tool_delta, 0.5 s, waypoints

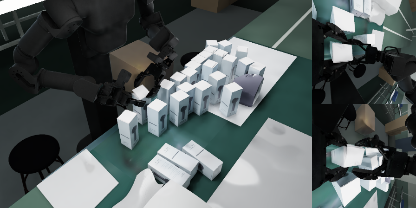R -94 879 1048, 56 62 55, 70 0 -72, 68. L -82 832 1054, -60 70 -40, -69 -20 70, 80. Camera 1022, -1 65 76, 100 1 0

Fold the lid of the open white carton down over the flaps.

R500500500500500500497 L501494499500500500500
